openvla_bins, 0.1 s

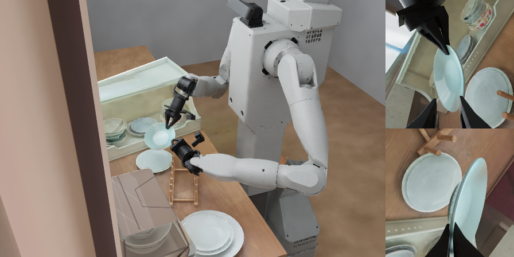R -114 -9 1977, -40 90 16, -46 -5 -89, 4. L -74 61 1868, -41 -38 83, 52 65 55, 26. Camera 1299, 0 -83 -56

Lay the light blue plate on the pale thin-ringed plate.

126 125 138 123 133 139 0 138 127 121 129 126 129 72
